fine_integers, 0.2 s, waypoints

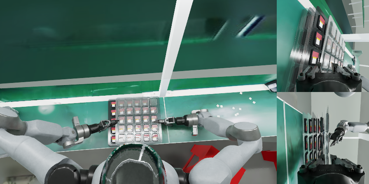R 327 -91 71, -9 100 0, -1 0 100, 15. L 318 134 89, 41 -79 -46, 21 -41 89, 28. Camera 10 -12 1287, 39 2 -92, 4 -100 -1
32693,-9070,7142,1071,-21806,-21732,1511,31802,13354,8851,20053,4875,3033,2822

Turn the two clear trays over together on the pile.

32655,-8989,7921,1149,-21784,-21747,0,30732,16732,9927,20083,4966,3026,2778
